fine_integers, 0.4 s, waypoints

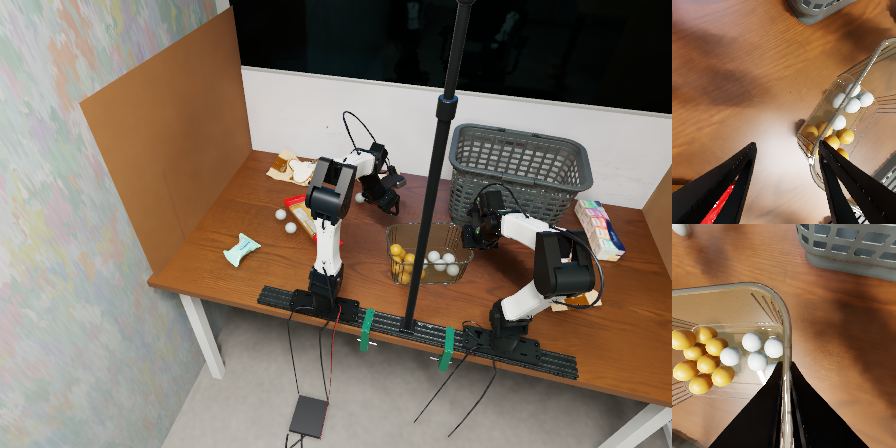R 282 -136 122, 47 25 -85, 27 -95 -13, 7. L 337 123 158, 25 -40 -88, -60 -78 19, 60. Camera -691 41 1022, 71 18 -68, 25 -97 0
28223,-13574,12188,-28174,-3400,-7654,704,33705,12252,15805,26393,-8397,5302,5996

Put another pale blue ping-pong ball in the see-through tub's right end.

28051,-13637,11899,-28298,-3431,-7427,0,45927,22466,11296,28886,-7586,6476,6020
